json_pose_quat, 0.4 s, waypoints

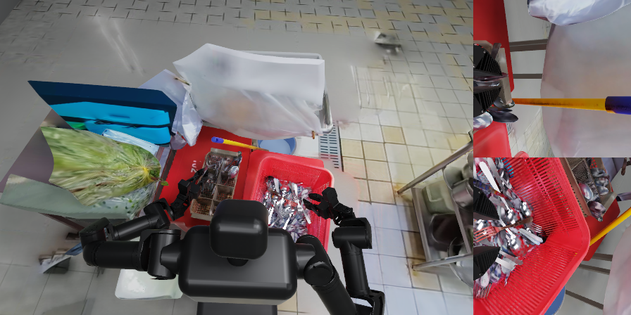R 319 -322 254, 58 48 -66, 64 -77 0, 31. L 440 179 261, 89 -42 -19, -43 -90 -3, 12. Camera -113 2 1386, 50 2 -87, 4 -100 0
{"right": {"position": [0.319, -0.322, 0.254], "rotation": [0.138, -0.857, -0.311, -0.386], "gripper": 0.031}, "left": {"position": [0.440, 0.179, 0.261], "rotation": [0.130, 0.751, -0.177, 0.623], "gripper": 0.012}}

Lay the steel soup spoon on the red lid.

{"right": {"rotation": [0.138, -0.857, -0.312, -0.385], "gripper": 0.032}, "left": {"position": [0.447, 0.270, 0.211], "rotation": [0.048, 0.741, -0.180, 0.646], "gripper": 0.000}}
